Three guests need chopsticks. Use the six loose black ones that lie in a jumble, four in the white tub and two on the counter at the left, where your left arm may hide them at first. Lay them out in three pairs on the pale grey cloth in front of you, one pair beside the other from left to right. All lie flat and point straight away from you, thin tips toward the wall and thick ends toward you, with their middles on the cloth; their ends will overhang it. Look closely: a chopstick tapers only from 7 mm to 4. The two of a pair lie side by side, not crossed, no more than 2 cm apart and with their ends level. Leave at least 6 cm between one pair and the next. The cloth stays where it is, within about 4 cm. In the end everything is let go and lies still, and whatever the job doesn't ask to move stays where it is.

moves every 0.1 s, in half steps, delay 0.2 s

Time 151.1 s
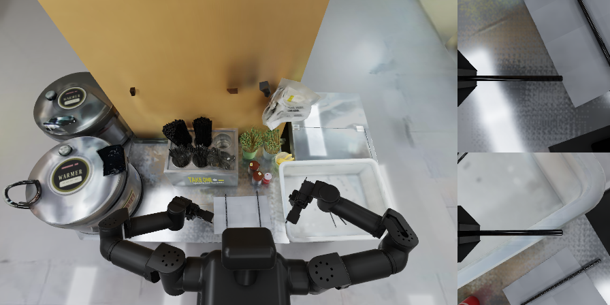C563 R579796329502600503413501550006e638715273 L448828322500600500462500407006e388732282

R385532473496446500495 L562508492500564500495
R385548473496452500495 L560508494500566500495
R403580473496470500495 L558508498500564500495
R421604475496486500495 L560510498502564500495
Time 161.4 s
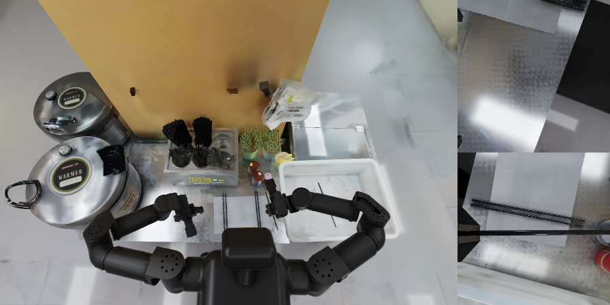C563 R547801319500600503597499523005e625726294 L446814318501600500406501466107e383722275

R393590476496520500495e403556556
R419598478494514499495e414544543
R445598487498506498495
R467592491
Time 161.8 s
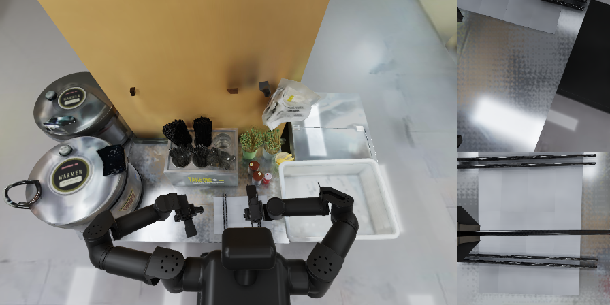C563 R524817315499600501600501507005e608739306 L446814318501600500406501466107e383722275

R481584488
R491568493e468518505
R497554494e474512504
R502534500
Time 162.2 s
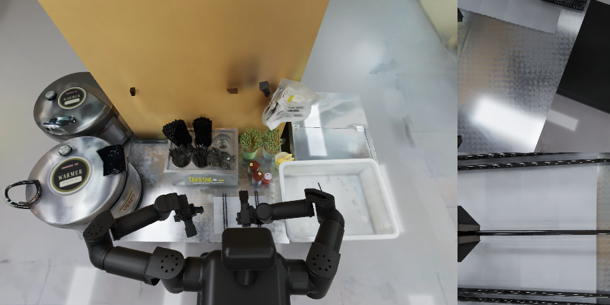C563 R516834314499600500600501505005e597747308 L446814318501600500406501466107e383722275

R502524498
R502512496500500498514
R502504496500500498506
hold
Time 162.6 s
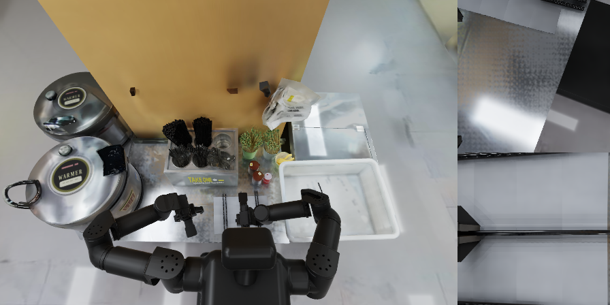C563 R516841314500600500600500505005e594748309 L446814318501600500406501466107e383722275

hold
hold
hold
R502488498
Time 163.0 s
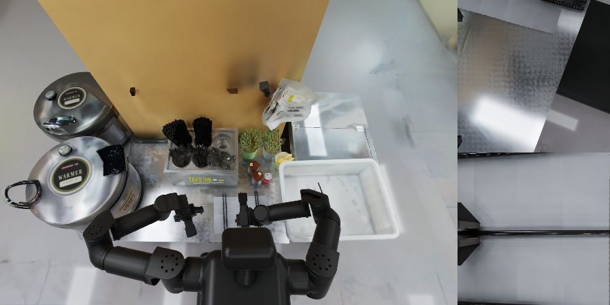C563 R516841313500600500600500505011e594748309 L446814318501600500406501466107e383722275

R502472500
R513438507
R525410512
R550394523502498502500
R571390527502492502500
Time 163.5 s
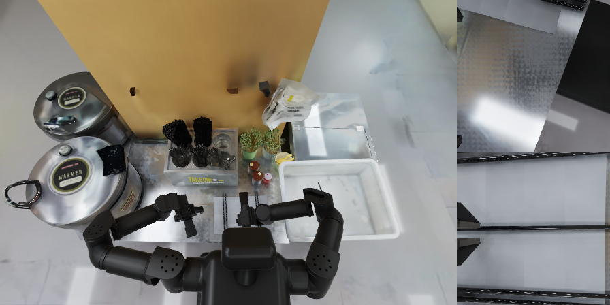C563 R518833313501600500600499505011e598744309 L446814318501600500406501466107e383722275

R592398535502490502506e586400480
R602408538502490502506e585398468
R615420541504490500500
R616428541504488500500
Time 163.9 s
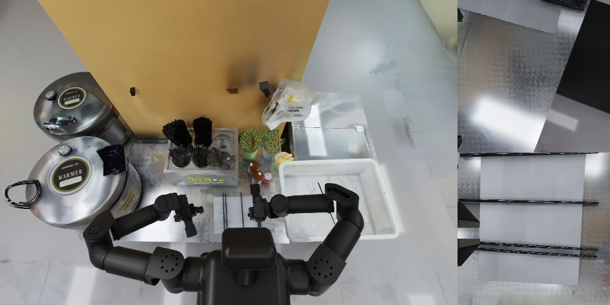C563 R534812317500600499599500511014e614729305 L446814318501600500406501466107e383722275

R620440541502490500500
R625448544502494500500
R631466546
R633480545
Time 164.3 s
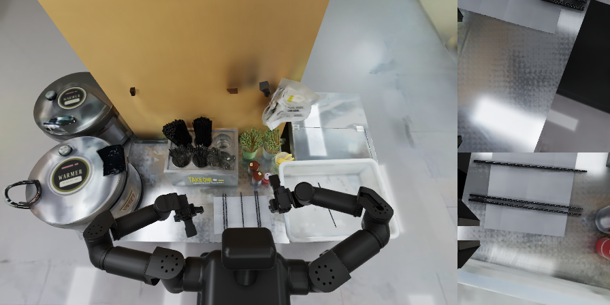C563 R558799324500600499598500521016e628715293 L446814318501600500406501466107e383722275

R633502543
R633518541
R630532538
R628538536
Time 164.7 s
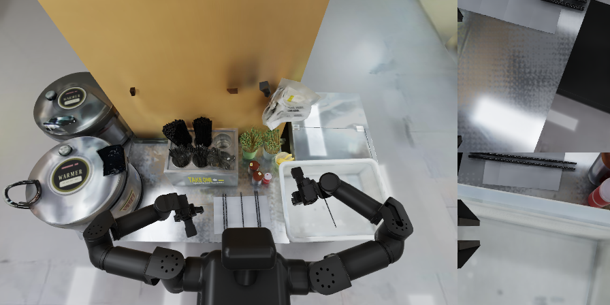C563 R582797331500600500598500522016e635711282 L446814318501600500406501466107e383722275

R624548532
R622556532
R613570527
R605578526
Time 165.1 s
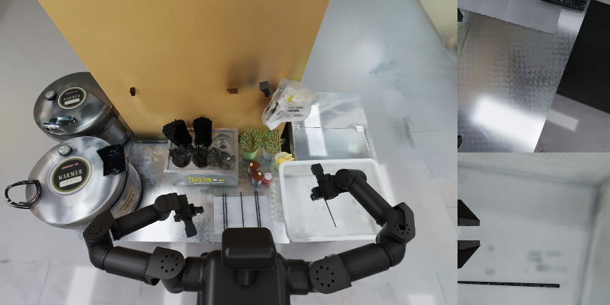C563 R612807340500600501598500521016e636713280 L446814318501600500406501466107e383722275

R584590518
R567596512
R540588502
R526576496
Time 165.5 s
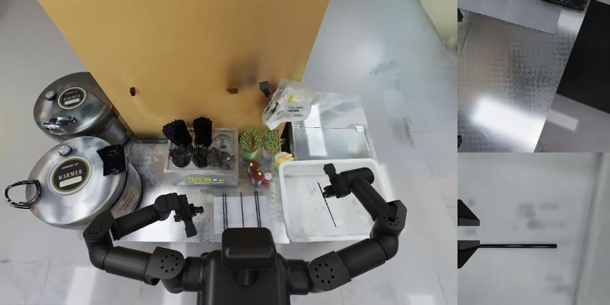C563 R631823346500600501598500521016e633717285 L446814318501600500406501466107e383722275

R512552495
R507532493
R502514500
R500504500
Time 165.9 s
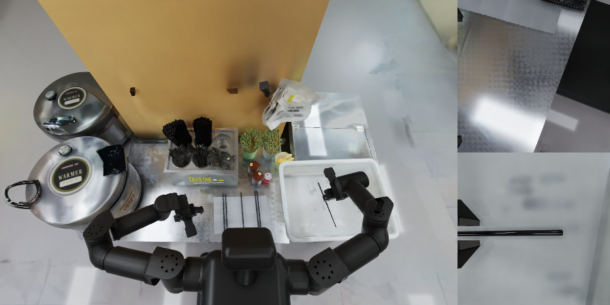C563 R636836346500600500598500521016e629723290 L446814318501600500406501466107e383722275

hold
hold
R500504500
R502506500
R500508498
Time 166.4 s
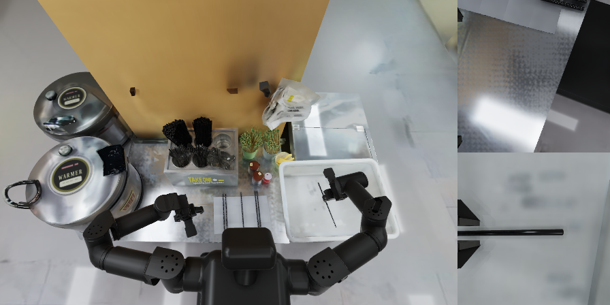C563 R636838346500600500598500520016e629724291 L446814318501600500406501466107e383722275

R502508498
R500508498
R502508498
R500508500
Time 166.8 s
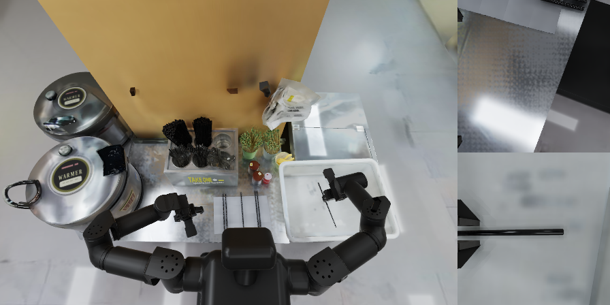C563 R636839346500600500598500520016e628725291 L446814318501600500406501466107e383722275

R502506500
R500506500
R502508498
R500508498
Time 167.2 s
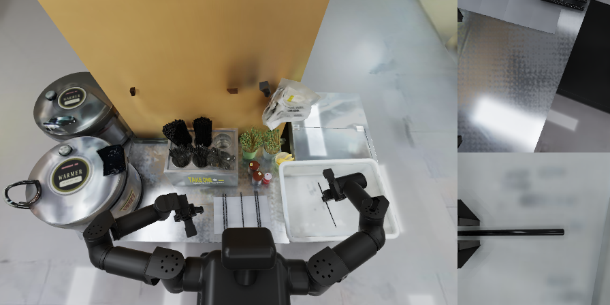C563 R636840346500600500598500520016e628726292 L446814318501600500406501466107e383722275

R500508498
R500508500
R500508500
R502508498
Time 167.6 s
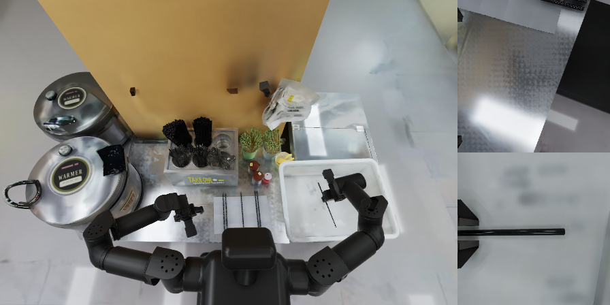C563 R636842346500600500598500520016e627726292 L446814318501600500406501466107e383722275

R500500500
hold
R500498500
hold
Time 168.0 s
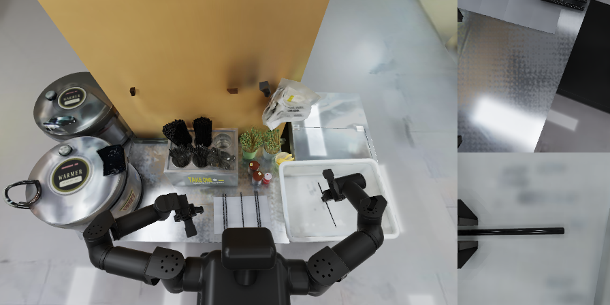C563 R636842346500600500598500520017e627727292 L446814318501600500406501466107e383722275

R500500500500500500483
R500500500500500500483
R502500498500500500492
R502500500500500500494
R500500500500500500494
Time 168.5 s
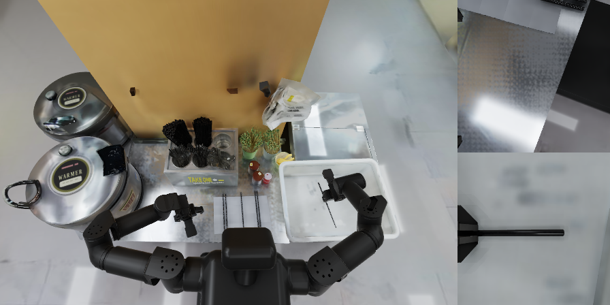C563 R636842346500600500598500520006e627727292 L446814318501600500406501466107e383722275

R500500500500500500494
R500492500
R500484500
R502448500
R500420500
R501400508
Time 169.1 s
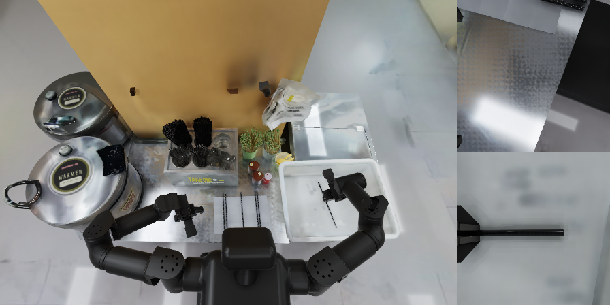C563 R636839346500600500598500521006e628725291 L446814318501600500406501466107e383722275

R497394510
R497406510
R497422510
R499456506
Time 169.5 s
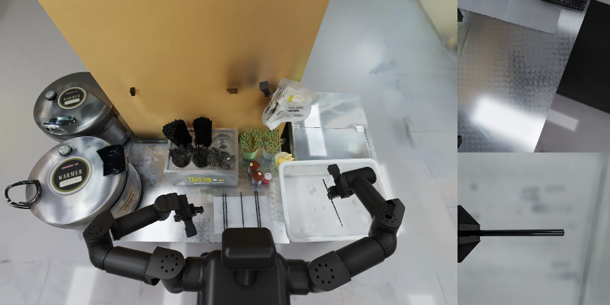C563 R636821345500600499598500520006e633716286 L446814318501600500406501466107e383722275

R499484506
hold
hold
hold
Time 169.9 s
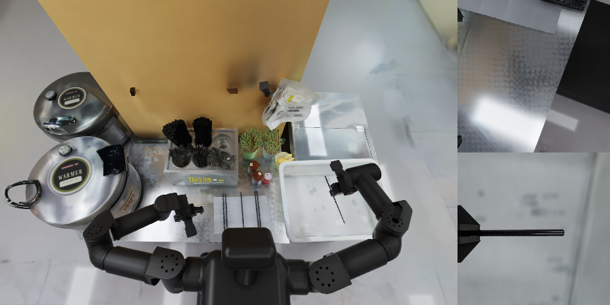C563 R636813346500600500598500521006e634713284 L446814318501600500406501466107e383722275

R487492495
R475486494
R445470491500488500494
R420458486500478500494
R402452485502460502494
R402454483502446502494
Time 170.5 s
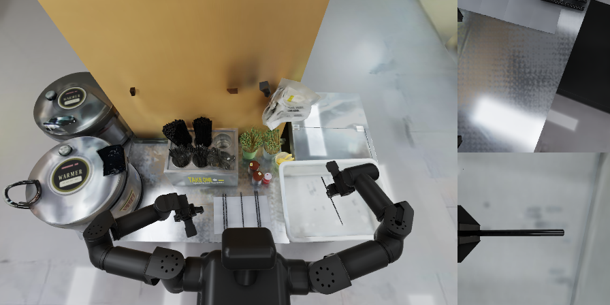C563 R628810344501600499597499525006e635712282 L446814318501600500406501466107e383722275

R404458483502438502494
R410464485502434502494
R414470480500434500494
R413474478500434500494
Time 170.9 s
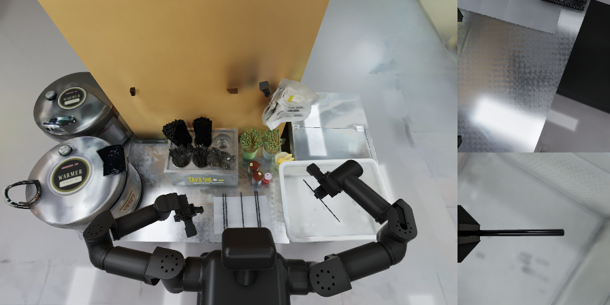C563 R609801340500600500580500561006e635709281 L446814318501600500406501466107e383722275

R414476480500432500494
R414478480500432500494
R413482478500434500494
R415486478500434500494
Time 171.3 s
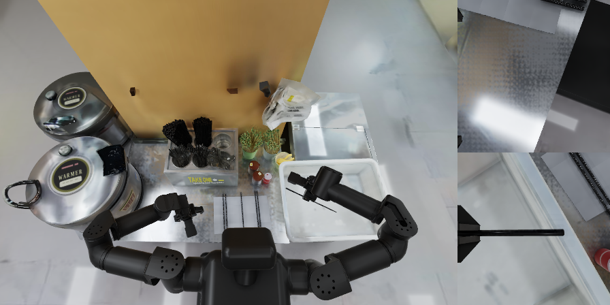C563 R591796337500600500542500591006e634705284 L446814318501600500406501466107e383722275

R415492478500434498494
R415496478500434498494
R415500478498434500494
R417502478498434500494
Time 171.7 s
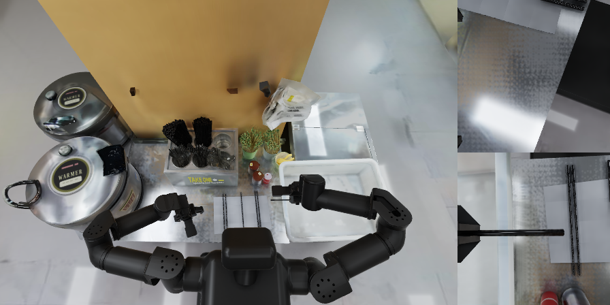C563 R573793333500600501494499600006e630699290 L446814318501600500406501466107e383722275

R417510478500434498494
R417514478500434498494
R419522478500434498494e443496556
R424526481500436498494e441506554
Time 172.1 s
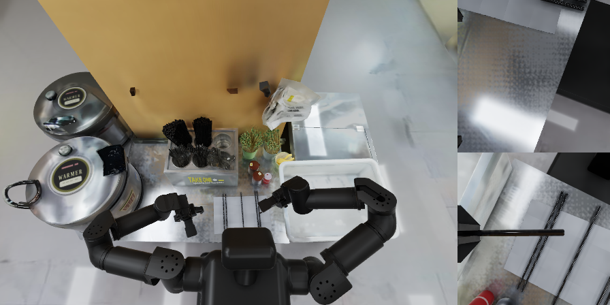C563 R555794329499600500448499585006e620694301 L446814318501600500406501466107e383722275

R421534477498436500494
R422536483498434500494
R428546483500436498494
R430552483500438498494
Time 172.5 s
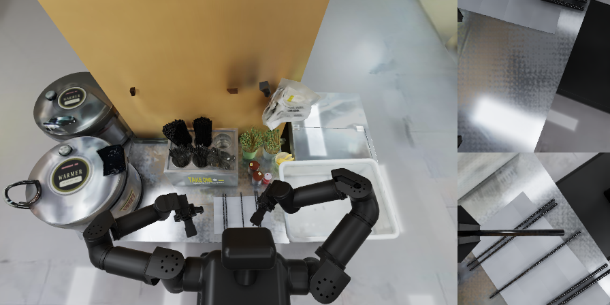C563 R538800325499600500414499550006e607694312 L446814318501600500406501466107e383722275

R428570481498442498494
R426584483500448498494
R438596482500466498494
R450598485498484500494e445596513
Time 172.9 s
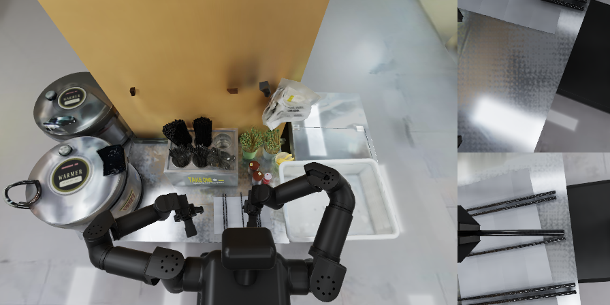C563 R525809322499600500401499512006e591698321 L446814318501600500406501466107e383722275

R471592489498494498494e474600503
R479584488
R485564491
R495552494e501558490
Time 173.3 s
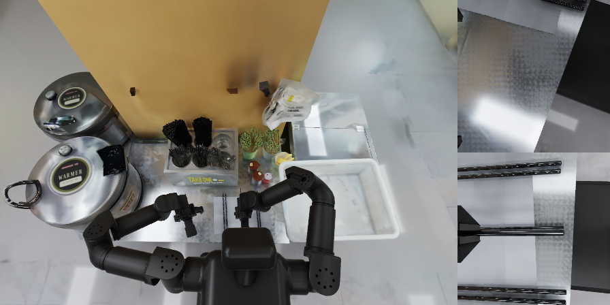C563 R515828320500600501400500496006e578714325 L446814318501600500406501466107e383722275

R500536498e515550489
R499524494
R496510500500500502514
R498502502500500502505
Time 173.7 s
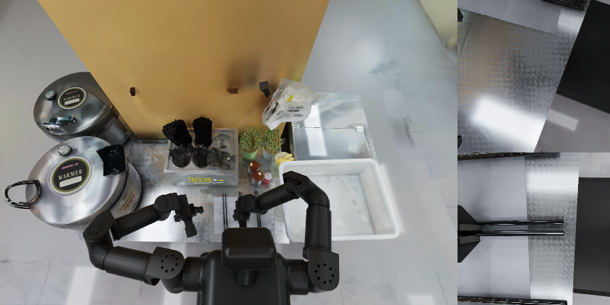C563 R513839319500600500400500496006e577726323 L446814318501600500406501466107e383722275

Re514516495
Re514516495
hold
hold
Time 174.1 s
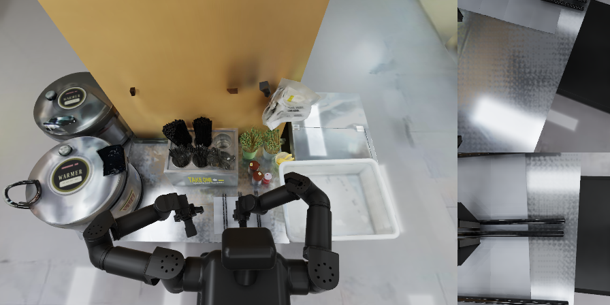C563 R513840319500600500400500495012e578728323 L446814318501600500406501466107e383722275

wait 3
R500486500
R502472500
R508436503
R517408504e552456497
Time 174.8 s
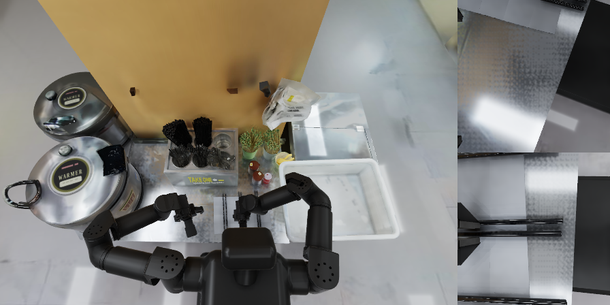C563 R513839319500600500400500496011e580727322 L446814318501600500406501466107e383722275

R531384511502500500540e573440491
R545376510500500502540
R566380516502500502540
R582388518502500502540
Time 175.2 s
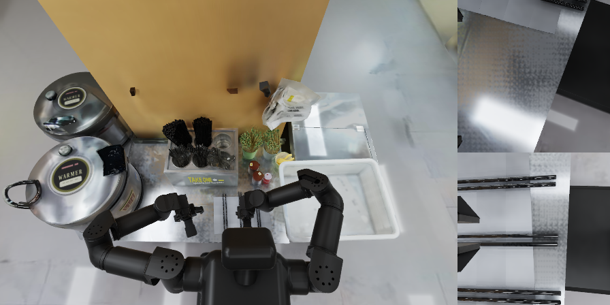C563 R517823319501600499400501496023e588720322 L446814318501600500406501466107e383722275

R592414517502500502540
R594434519502500502539
R586462514502500500524
R574478513502502500511
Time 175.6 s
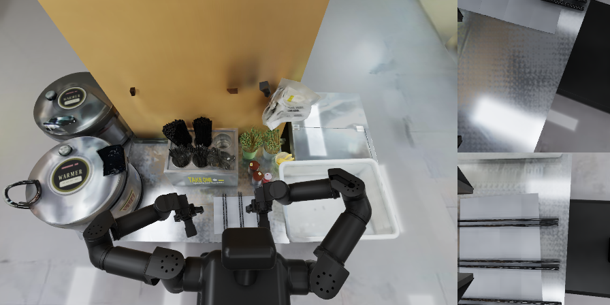C563 R533801322499600500400499495083e608704313 L446814318501600500406501466107e383722275

R549492505
R531496505
R514498503
R504500502
